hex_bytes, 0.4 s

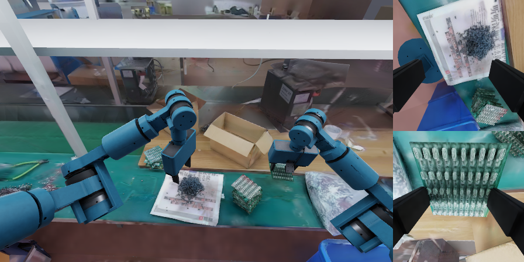R 346 604 485, 5 98 20, -99 2 16, 69. L -54 550 424, 0 100 0, 46 0 89, 72. Base. Camera 746, 0 64 77, 100 0 0

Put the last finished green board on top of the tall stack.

BE6F106CE70B7CD41560180080080080080080000080080080D
